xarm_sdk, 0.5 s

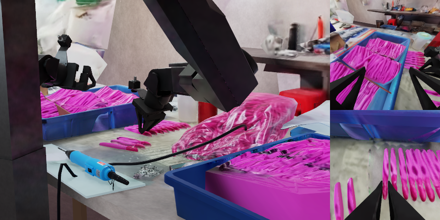R 499 49 18, 18 44 -88, 93 -37 0, 12. L 442 225 148, 93 -1 -36, -1 -100 0, 99. Camera -638 -529 342, 89 40 -21, 41 -91 0
right.set_servo_cartesian([498.7, 48.5, 17.6, 180.0, -28.0, 68.0])
right.set_gripper_position(103)
left.set_servo_cartesian([441.8, 225.4, 148.0, 179.8, -68.6, -0.6])
left.set_gripper_position(841)

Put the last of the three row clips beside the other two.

right.set_servo_cartesian([488.0, 44.2, 51.2, 180.0, -27.9, 68.3])
right.set_gripper_position(0)
